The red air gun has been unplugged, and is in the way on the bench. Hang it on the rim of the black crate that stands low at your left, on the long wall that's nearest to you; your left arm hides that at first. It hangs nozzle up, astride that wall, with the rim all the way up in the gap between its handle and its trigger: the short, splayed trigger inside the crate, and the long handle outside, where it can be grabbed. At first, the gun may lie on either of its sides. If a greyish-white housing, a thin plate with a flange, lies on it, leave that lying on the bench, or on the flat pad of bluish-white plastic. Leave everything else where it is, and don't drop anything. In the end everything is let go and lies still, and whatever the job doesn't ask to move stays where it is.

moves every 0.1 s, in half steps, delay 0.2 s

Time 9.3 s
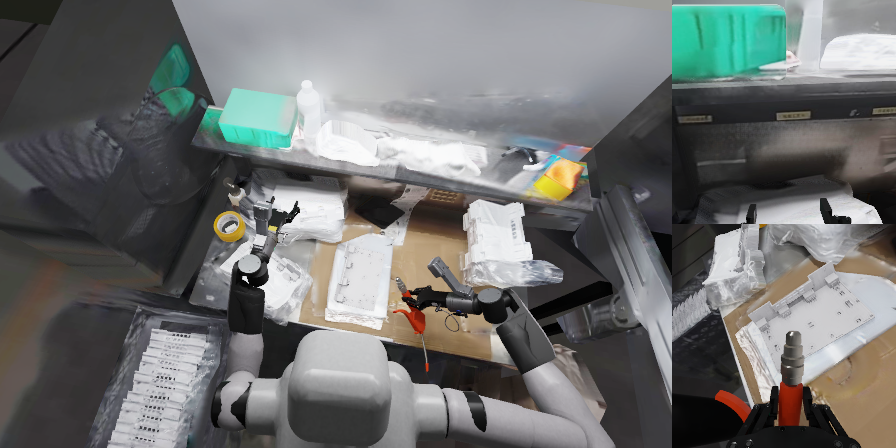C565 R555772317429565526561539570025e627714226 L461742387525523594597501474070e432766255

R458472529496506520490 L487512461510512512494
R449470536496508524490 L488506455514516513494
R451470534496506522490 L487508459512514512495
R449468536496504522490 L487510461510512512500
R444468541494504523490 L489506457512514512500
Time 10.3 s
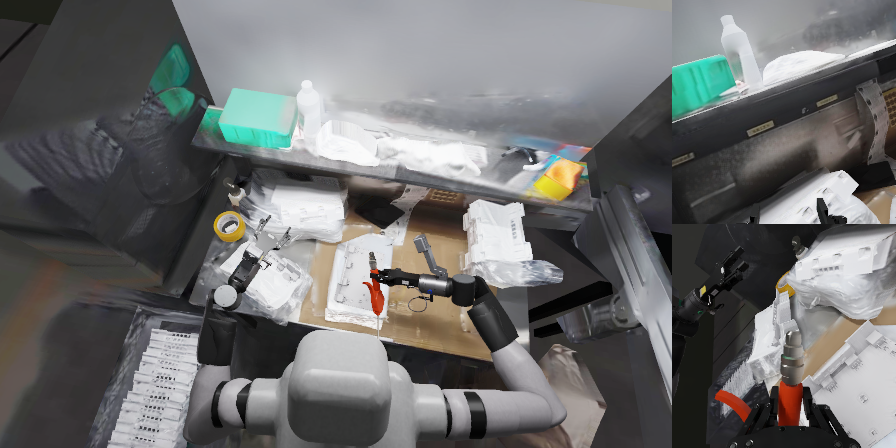C565 R528761333412537529547569555025e620735241 L457742366547507588583530453062e413758231

R457482527494500513490 L491506470506508509500
R446484531489500514490 L493500462510512512500
R430480536489498518490 L492504454512514514500
R455484526494498513490 L493504472506508509500
R455486524492498511490e478508541 L491506470506508509495
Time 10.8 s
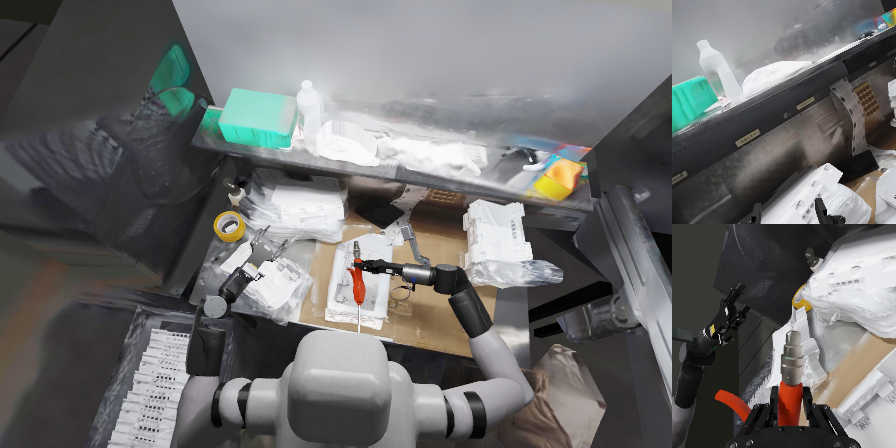C565 R515757340407527526537579549025e610746251 L456742357556505582573543448060e408753223

R444488529488498512490e473508550 L493500460510512512495
R431488532487496514490 L490504454512514514500
R455490522492498509490 L493504470506508509500
R454490520490498508490 L491506470506506509500
R443492524486496510490 L493502460512512512500
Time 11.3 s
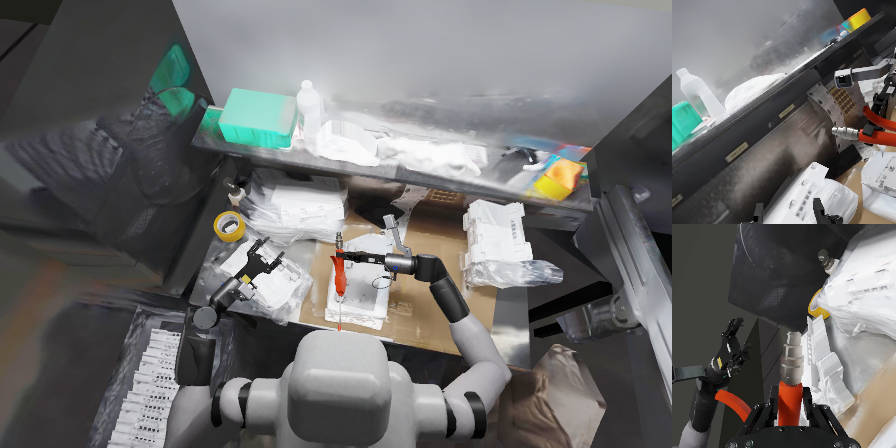C565 R501755346404519522527587541025e601751262 L455742348564503577563555445055e406748217

R426492525484494511490e456502555 L492502454512514514500
R452490518491496506490e480492541 L491504472506506509500
R454494518489498504490 L492504468506506509495
R441496522484498507490 L493500458512512512495
R425494519482494509490 L492502452514514515500
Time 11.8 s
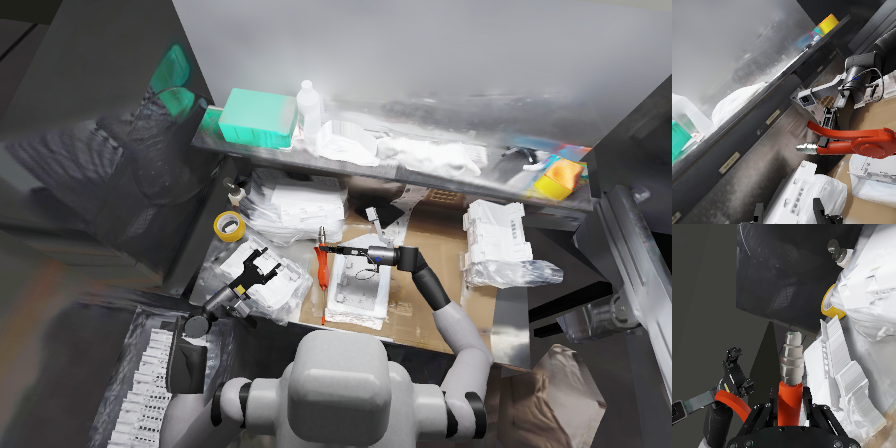C565 R488755351403515517520593532025e592752271 L454743339570504571552565445055e405744211

R451494512489496506490 L493504470506508509500
R451492512489496506490e474490534 L491504470506506509500
R439496513483496505490e465486538 L493502458512510512500
R428498514483496505490 L492502456512510512500
R450494509489496504490 L491502470506506509500
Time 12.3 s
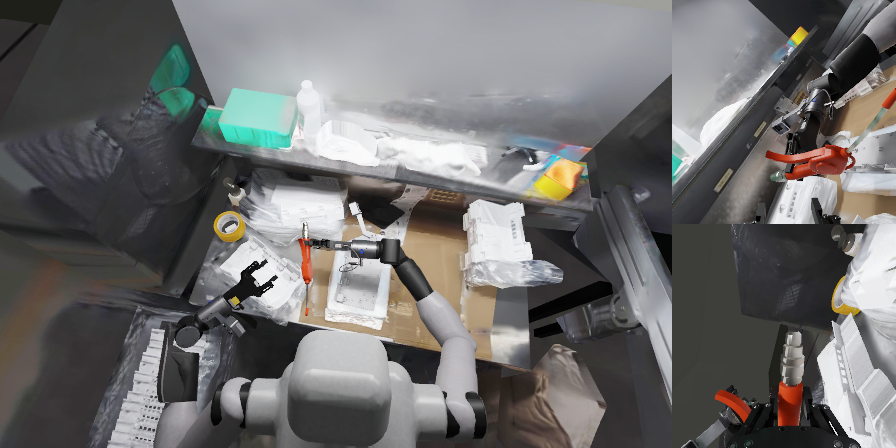C565 R474755355401512512514597519025e582752279 L453743329577505564539576447051e405741207

R460496507489498504490 L492502474505506507500
R464496508489498504490 L494500475507506507500
R462496505491498504490 L494500477507506505500
R471496505493498503490e486486520 L495502481505504505500
R475496504494498501490e493484519 L496502487503502505500
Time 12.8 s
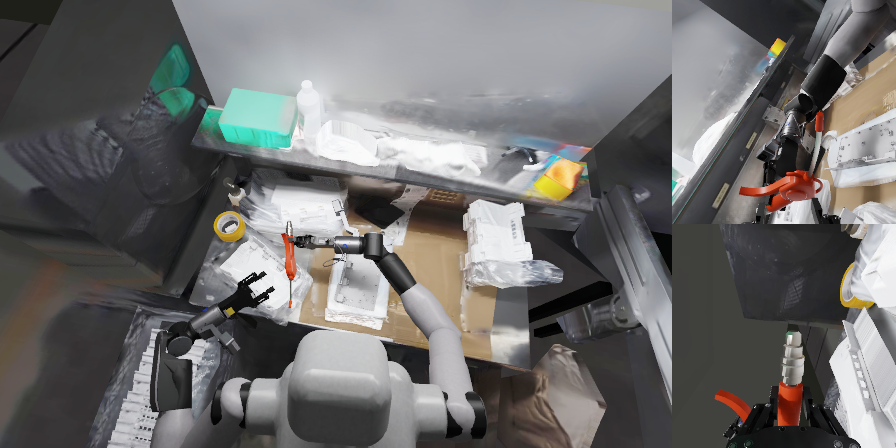C565 R462755356401510508511599508025e573751285 L452743321581507559528582451051e406738203

R483496503496498501490 L498500489504502503500
R485496503 L498498489
R485496503496500501490 L497498491502502502500
R485496503 L497498491502502502500
R487494504498498502490e498486514 L497498491504504503500
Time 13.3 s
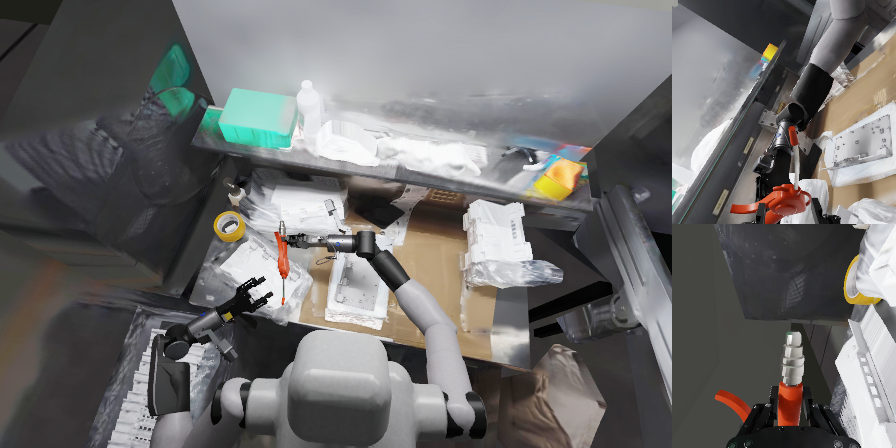C565 R457755357401509507510599504025e570749288 L451744317582508557524585453051e407737201

R489496502497498504490e501484514 L499498492
R495496503 L499498496
R501498504
R501496504
R502496502
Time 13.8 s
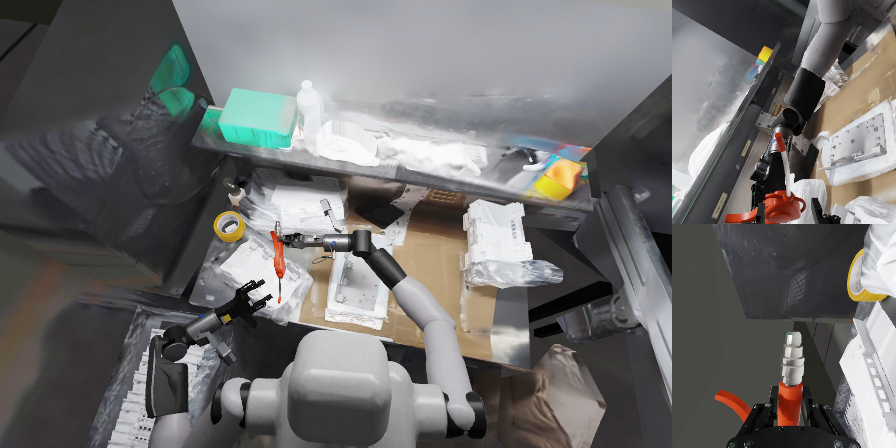C565 R454754357400508505508600502025e569747290 L451744316583509556522586454051e407736201

R502496502
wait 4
L507500505
L514502511
L531504518500498500500
L539504523
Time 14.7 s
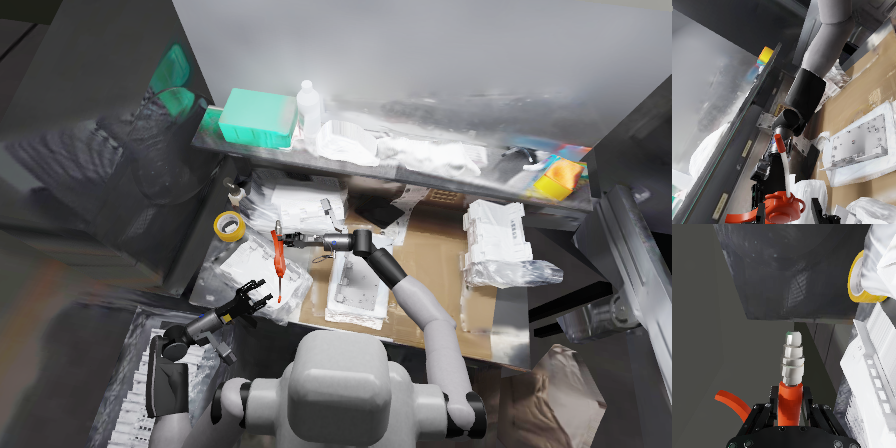C565 R455754357400508505508600502025e569747291 L451744316583509556522586454051e407737201

L537500521500498498500
L524498514
L520500512
L518502511
L516500511
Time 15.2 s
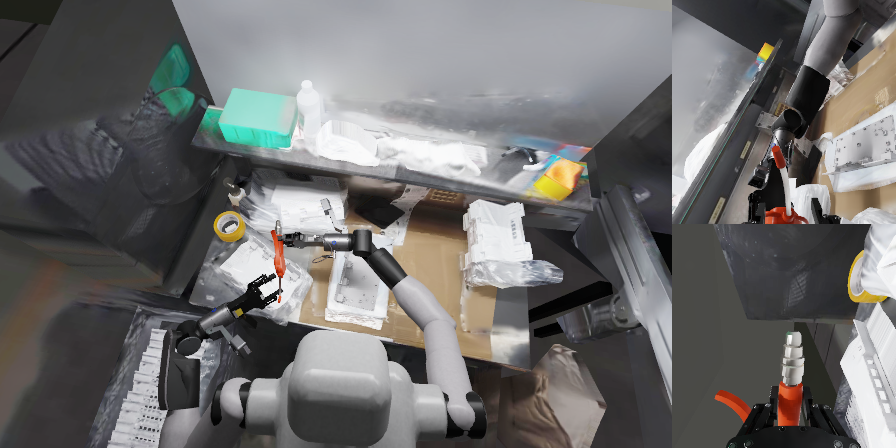C565 R455754357400508505508600502025e569747291 L459745320582509557523586454051e409742204

L514500511
L514502511
L515502509
L515500509
L509500508
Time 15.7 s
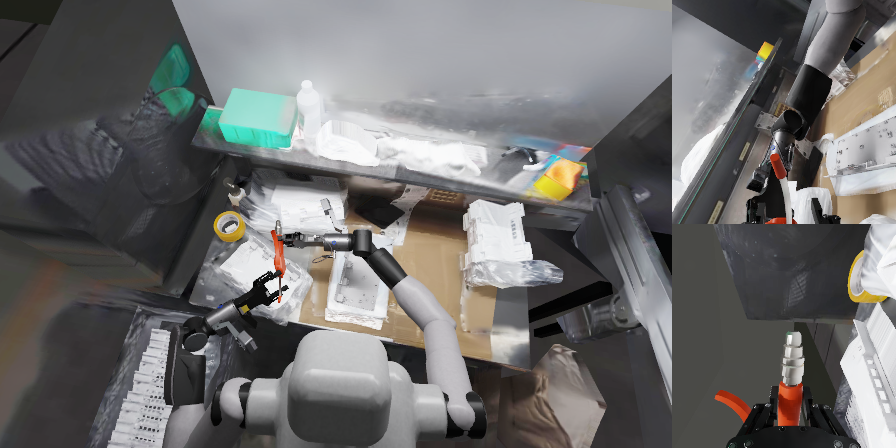C565 R455754357400508505508600502025e569747291 L462745323582509557523586454051e410744206

L503500505500498500460
L502500502498498500460
L502500500498500500462
L500502500500500500481
L500502500500500500492
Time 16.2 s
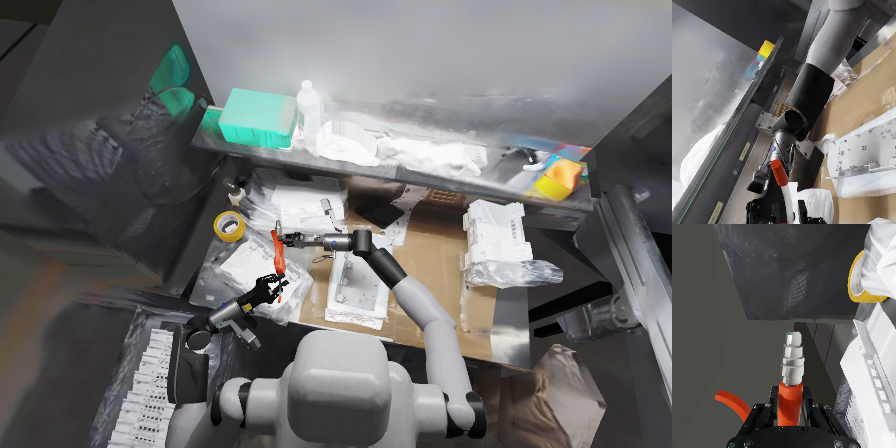C565 R455754357400508505508600502025e569747291 L464745324582509557523586454014e410745207

L500500500500500500492
L500500500500500500492
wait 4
R500502500500500498524
R500502500500500498524
R500500500500500500521
R500502500500500500505
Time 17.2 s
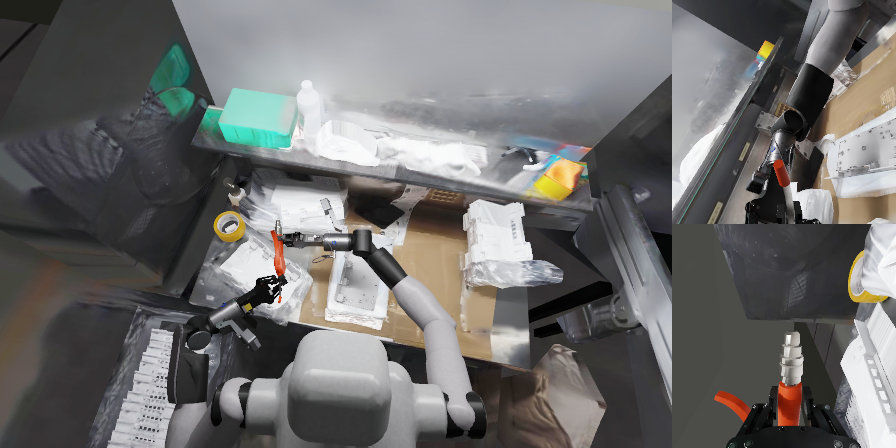C565 R454754357400508505508600502034e569747291 L464745324582509557523586454009e410745207

hold
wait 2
R508502499
R516500499
R539498497
R558494494
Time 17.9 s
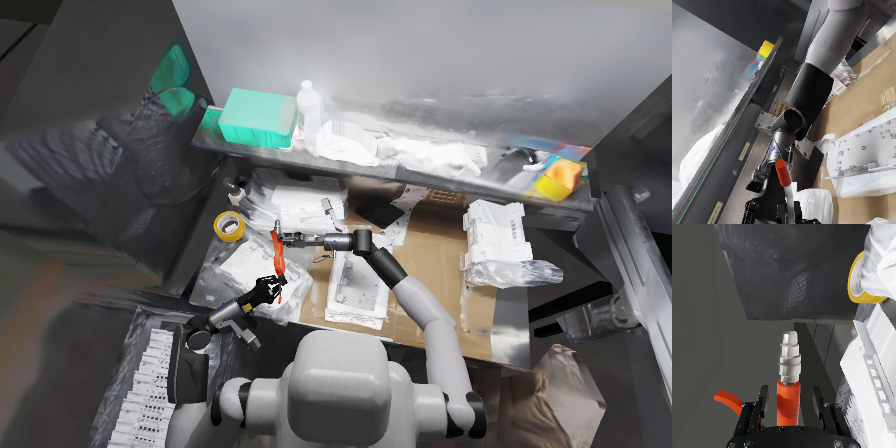C565 R455754357401508506508600502047e570747290 L464745324582509557523586454009e410745207

R563496497 L485496505496496497493
R555496498 L468494508492490497493
R531498497 L445490512489484496493
R511500498 L433486512485480495493
R499498496 L433486512484480497493
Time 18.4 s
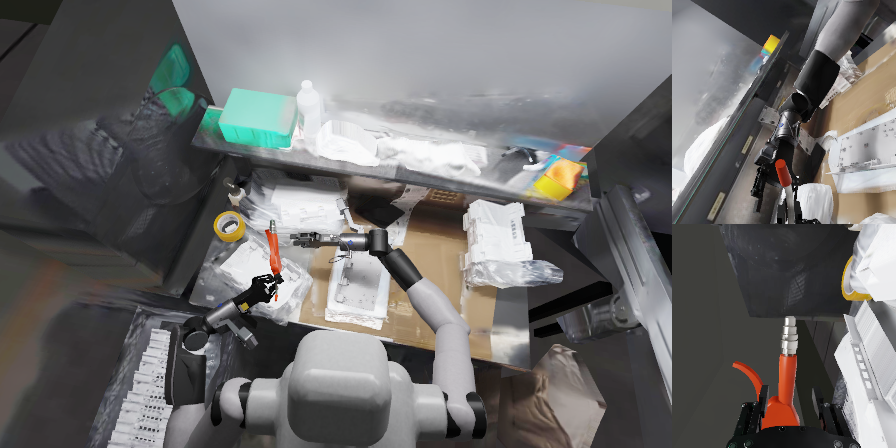C565 R468753357401508506508600502047e578747288 L459744325579509561527583452009e410744205

L432488508487480496493
L428486503485478493493
L433488502485480493493
L434488494487480492493
L429488489488478490493
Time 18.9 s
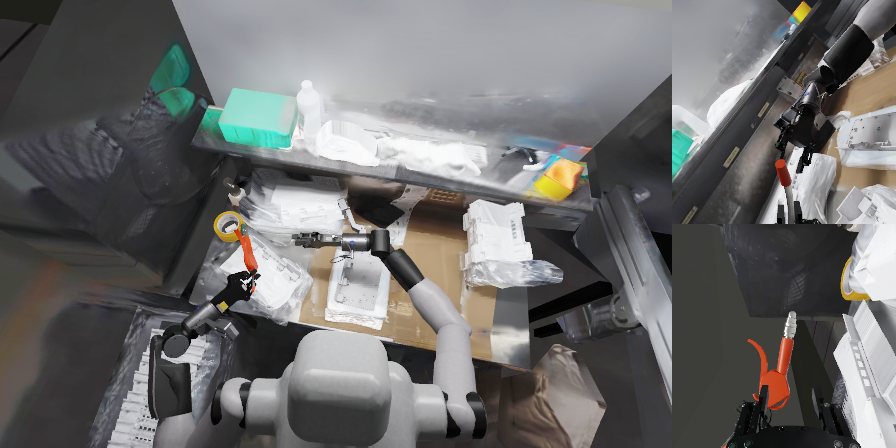C565 R468753357401508506508600502047e579747287 L442741327568514572541574447009e409738200

Re508492503 L435492488487480492493
Re508492503 L436494482487480492493
L433494476486478489493
L441498477488480490493
L444502472488480490493
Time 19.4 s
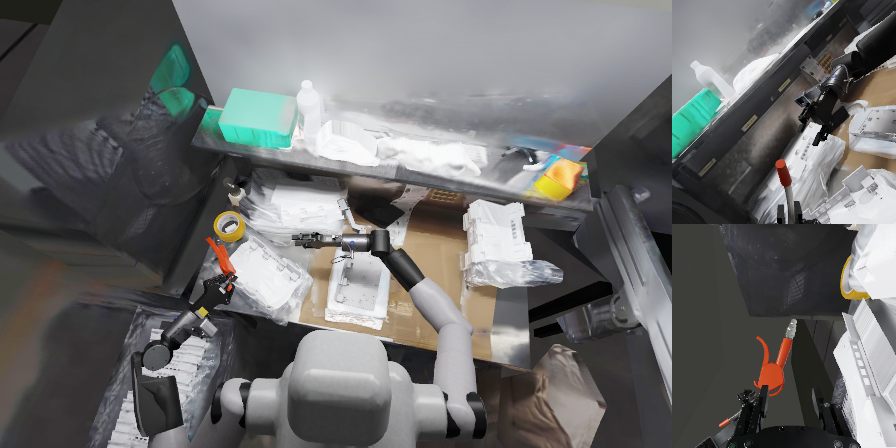C565 R468753356401508505509600502047e580746288 L426738324555517581557563448009e413734194

L439504465484478487493
L447504468488480490493
L449508464488482488493
L447514458485480483493
L451514465488482488493
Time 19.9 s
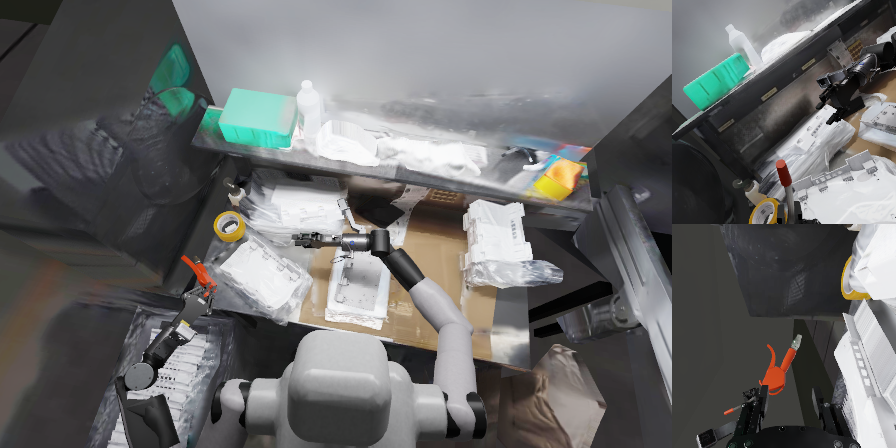C565 R468753356400508505508600502047e580746288 L413739317543522588572551452009e420730187

L458518460488482488493
L456522451485480481493
L462520461486484485493
L465524459489484484493
L466530451487482479493
